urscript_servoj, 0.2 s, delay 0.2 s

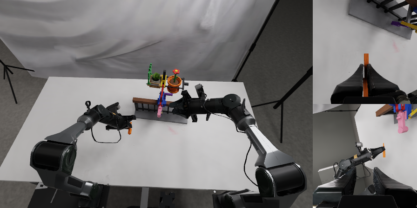R joints -2 88 -69 68 61 6, 303 -36 313, 18 89 -43, -20 -39 -90, 30. L joints -4 92 -49 -39 43 9, 307 174 124, 23 -46 -86, 15 -86 50, 7. Camera -98 10 910, 57 4 -82, 6 -100 0
servoj([-0.0330, 1.5287, -1.2019, 1.1849, 1.0636, 0.1096]) # right
rq_move(177) # right
servoj([-0.0732, 1.6061, -0.8625, -0.6847, 0.7538, 0.1602]) # left
rq_move(237) # left

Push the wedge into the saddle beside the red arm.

servoj([-0.0159, 1.6327, -1.2596, 1.3917, 1.0600, 0.5584]) # right
servoj([-0.0782, 1.5402, -1.0275, -1.0962, 0.9758, -0.2253]) # left
rq_move(255) # left
